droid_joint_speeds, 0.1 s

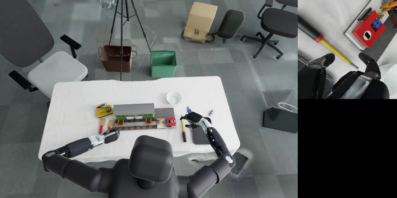R joints -55 -63 57 -68 23 -36 7, 409 -244 64, 12 46 -88, 59 68 43, 47, tips 17 7 127, 21 82 148, 6 39 86, -11 34 83, -29 33 81. L joints -28 62 -57 -106 -118 2 3, 317 225 64, 82 -12 -56, -11 -99 6, 28, tips -35 9 128, -33 69 144, -11 34 85, 6 36 82, 22 39 80. Camera -10 -12 1197, 46 2 -89, 7 -100 2

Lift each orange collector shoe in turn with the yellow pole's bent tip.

[0.08, -0.07, 0.00, -0.11, 0.52, 0.00, -0.44, 0.54, 0.000, 0.000, 0.000, 0.000, 0.000, 0.000, 0.000, 0.000, 0.000, 0.000, 0.000, 0.000, 0.000, 0.000, 0.000, 0.05, 0.16, -0.01, 0.21, -0.01, 0.06, 0.40, 0.63, 0.000, 0.000, 0.000, 0.000, 0.000, 0.000, 0.000, 0.000, 0.000, 0.000, 0.000, 0.000, 0.000, 0.000, 0.000]
